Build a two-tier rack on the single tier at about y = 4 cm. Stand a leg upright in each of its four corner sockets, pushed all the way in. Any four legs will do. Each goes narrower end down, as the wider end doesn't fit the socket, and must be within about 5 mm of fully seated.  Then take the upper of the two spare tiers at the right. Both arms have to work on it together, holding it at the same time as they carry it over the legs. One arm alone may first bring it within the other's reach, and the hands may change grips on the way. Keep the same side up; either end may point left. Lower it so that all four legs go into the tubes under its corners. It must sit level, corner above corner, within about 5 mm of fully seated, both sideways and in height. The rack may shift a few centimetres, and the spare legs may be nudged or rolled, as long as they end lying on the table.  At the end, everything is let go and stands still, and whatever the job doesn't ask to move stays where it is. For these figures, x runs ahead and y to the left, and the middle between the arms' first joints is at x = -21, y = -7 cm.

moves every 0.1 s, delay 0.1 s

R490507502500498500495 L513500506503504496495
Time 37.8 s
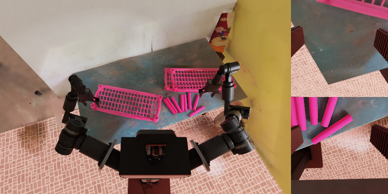C562 R622800409502600500600498499087e646767363 L397799390504600500600496497088e368772352

R478514503498495500495 L526500511506508491495
R463524506497491500490 L543500518511513486490e490504486
R453531509497489501490e484501504 L556501523514517482490e492509479
R448534509497488501490e481500506 L559501523516517482490
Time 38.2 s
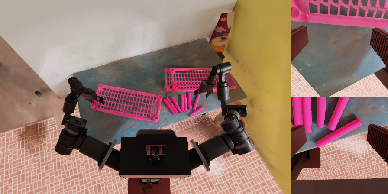C562 R612808412503600499600497507078e642768364 L411800397521597511596482480077e368775348

R448535509496488500490 L560501523518516483490
R447535509496488500490 L561501524519516483490
R447534508497488500490 L561502523520515483492
R448533508497488500490 L560502523521513484500
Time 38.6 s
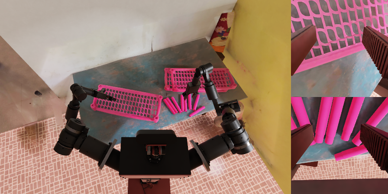C562 R589824418504600496597497526060e630768367 L441800409553580530577470444060e374784333

R448533509496489501490 L561502523522512485500
R458526506497492501490 L561503522523511486500
R469518503498494500490 L561503522523510486500
R483509500498496500490 L560502522523508486500
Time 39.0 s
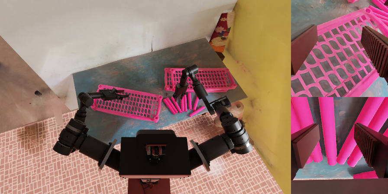C562 R574835422504600493593498537048e619768369 L464799419571556542561480423060e382791318

R494502498499498501491 L560502523524507487500e514505478
R498500498499499501495 L548503517518504490500e502500490
R498500498 L533504512513502492500
R497499498 L516502506507501496500
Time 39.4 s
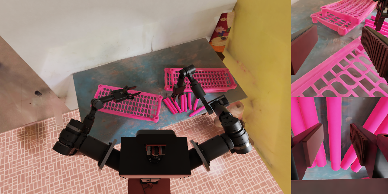C562 R571836422504600493592499539038e616767370 L487799428583529548550499414060e389794310

R498499497 L503502502
R499500498 Le494499502
L498501500e494499502
L498500500
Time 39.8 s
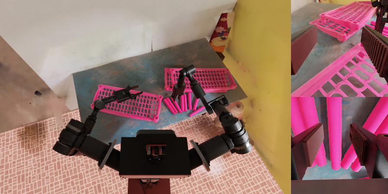C562 R571836422504600492592499539038e616767370 L490800429584525548550500413060e390794309

hold
hold
R500511497
R501521494
R502524494
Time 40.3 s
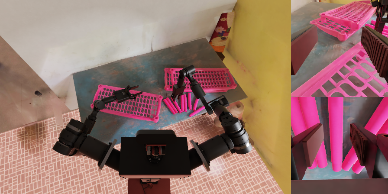C562 R571840421504600492592500540038e616768369 L490800429584526548550500413060e389794309

R501523497
R500521499
R500520499
R501512499500500499495
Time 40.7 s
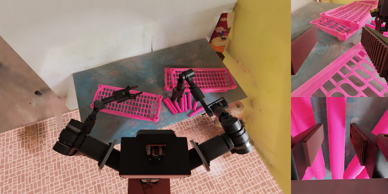C562 R571848421504600492592500540038e617771366 L490800429584526549550500414060e389794309

R501504499500500499495
R500501500500501500490
R500500500500501500490
R500500500500500500490
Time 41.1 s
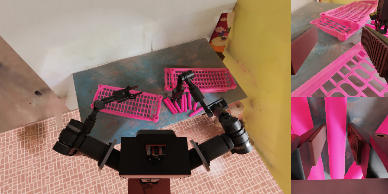C562 R571850420504600492592499540028e616771366 L490800429584526548550500414060e389794309

R500500500500500500490
R500500500500500500490
R500500500500500500490
R500500500500500500490
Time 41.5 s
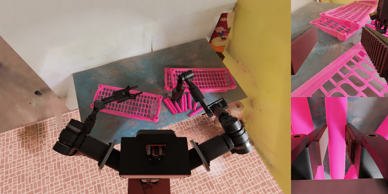C562 R571850420504600492592499539022e616771366 L490800429584526548550500414060e389794309

R500500500500500500495
R500486500500500500495
R500473500500500500495
R499455501500500501505
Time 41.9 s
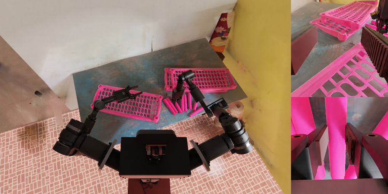C562 R571845419505600491592499539022e617770367 L490800429584526548550500414060e389794309

R498441502501499501500
R481448506503492512500
R464459509504486523500
R459470509505484526500
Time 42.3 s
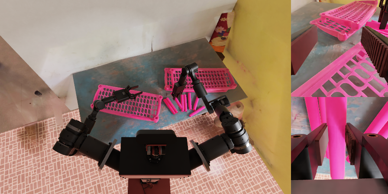C562 R565826421493600494587510547022e618767370 L490800429584526548550500414060e389794309

R458478508507483527500
R457480508509484528500
R456480508510485528500
R457480508512487527500
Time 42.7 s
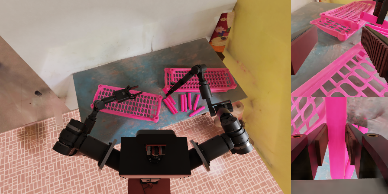C562 R546815425455589498562533571022e622772366 L490800429584526548550500414060e389794309

R456480508513488527500
R456481507515489527500
R456481507516490527500
R456480507517491527500
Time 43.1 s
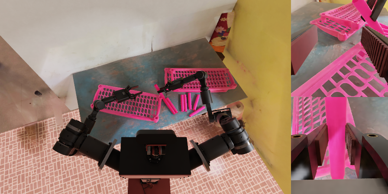C562 R524805429420560504527530591022e620780356 L490800429584526548550500414060e389794309

R456479508517493527500
R457480507518496526500
R457480507518497525500
R465484505513498520500
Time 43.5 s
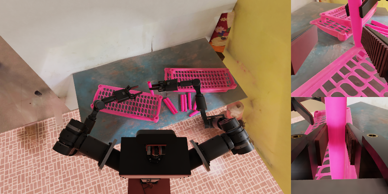C562 R508798432405529508511510599022e612785349 L490800429584526548550500414060e389794309

R474488504509500515500
R487493502505500508500
R496498500
hold
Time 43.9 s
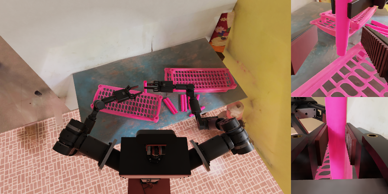C562 R499795433401510509509500600022e603785346 L490800429584526548550500414060e389794310

hold
hold
L509504504500500500495
L518508508500501500495
L521508509500501500494e499498517
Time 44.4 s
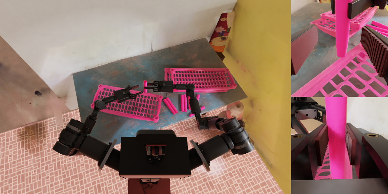C562 R499795434401510509509500600022e603785347 L493801430584526548550500413055e390794312

L520506510e496497517
L518506509
L517505509
L510503505500500500495
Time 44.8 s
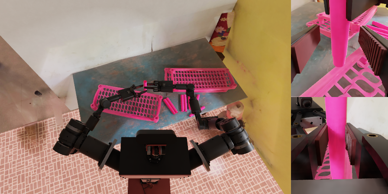C562 R499794434401510509509500600022e603785347 L501804434584525548550500413053e390793317

L503500501500500500495e488496508
L501500500500500500490e486496507
L499502500501500501490
L500500500500500500490
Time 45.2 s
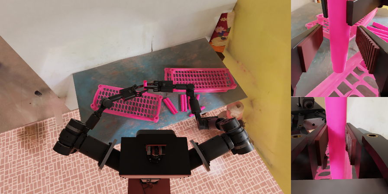C562 R499794434401510509509500600022e603785347 L502803435584525548550500413043e389792319

L500500500500500500490
L500500500500500500490
L500501500500500500490
L500500500500500500490
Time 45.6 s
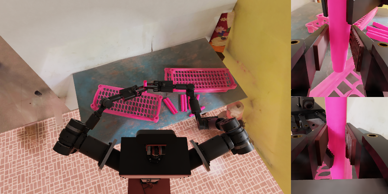C562 R499794434401510509509500600022e603785347 L502803435584525548550500413026e389792319

L500500500500500500490
L500500500500500500490
L500500500500500500490
L500500500500500500495
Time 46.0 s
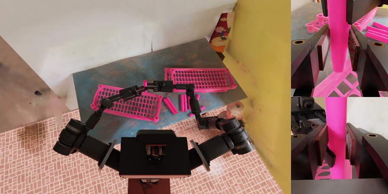C562 R499794434401510509509500600022e603785347 L502803435584525548550500413022e389792319

R500500500500500500533 L500500500500500500495
R500500500500500500533 L500500500500500500495
R500500500500500500525 L500500500500500500505
R500500500500500500508
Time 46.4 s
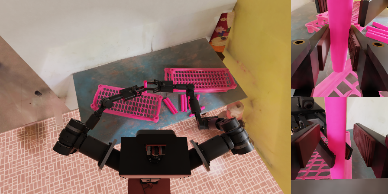C562 R499794434401510509509500600050e603785347 L502803434584525548550500413022e389792319

hold
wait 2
R513499499
R527498498
R543505496492500495495 L488500503500499500500
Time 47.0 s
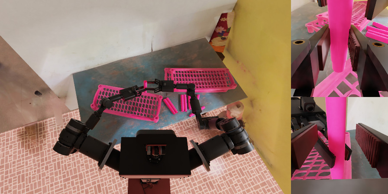C562 R504793433401510509509499600053e607785347 L502803434584525548550500413022e387792319

R554512494484500489495 L476500505500498500500e480495499
R554519495480500484495 L458501510499496501500e471493495
R550524495476500481490 L445502512500495501500
R549525495476502479490 L440502513500494500500
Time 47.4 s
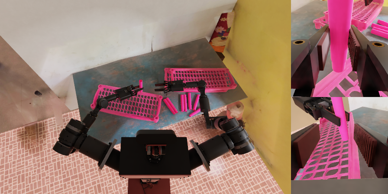C562 R526801430405532502512531594046e620784350 L487804438582526552554500416022e380790317

R549525495477504478492 L439503513499494500500
R549525495478506478500 L439502514499494501500
R549525495478507477500 L438501514499493500500
R548524495479509477500 L438501513500494500500
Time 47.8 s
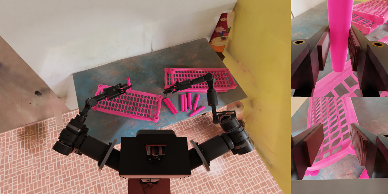C562 R544810427418556494532554578038e630779356 L464805443577526558560500420022e370787313

R548523495480511477500 L439502513500494500500
R549524495481512476500 L439502513499494500500
R548523495482513475500 L439502513499494500500
R548523495484514475500 L439501514500494500500e494498496
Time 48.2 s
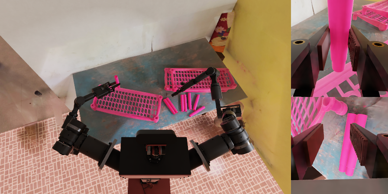C562 R567821424443581485568557547038e636771364 L436805449571526565567500426022e362784310

R548523495486515475500 L439501514500494500500e496499498
R548523494488516474500 L439501513499494499500
R548523494489517474500 L439500513500494499500
R548522494492517474500 L448500512500494500500
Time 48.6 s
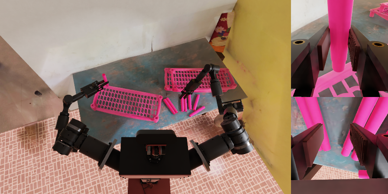C562 R587831421472593478594532516038e637765368 L410806454566526571573500432022e359782310

R547522494493517474500 L457501510499495500500
R537517496495513479500 L473506506
R527512497498510485500 L487511503e507505504
R513506498499505492500 L496514501e510507503
